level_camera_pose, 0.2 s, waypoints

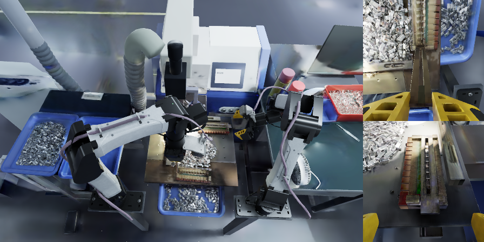R 256 828 528, -86 51 5, 6 0 100, 89. L -16 693 320, 2 100 -4, -9 -4 -99, 19. Camera 871, 0 83 55, 100 0 0
R564707382414551505506500600089 L496673330502600496491496401019

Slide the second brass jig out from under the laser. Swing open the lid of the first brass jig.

R564707382414551506506500600090 L503675331489599500494499400016
